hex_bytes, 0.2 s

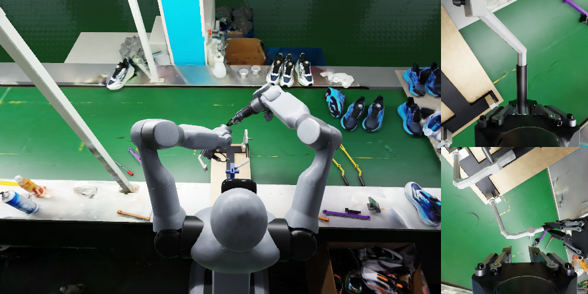R 27 1023 799, -67 74 3, -39 -32 -87, 29. L -87 1111 727, -27 85 45, -82 -45 36, 17. Camera 1330, -1 84 54, 100 1 0

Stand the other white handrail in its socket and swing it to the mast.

800800800800800800AD97E379D7D37BD86B739FFF
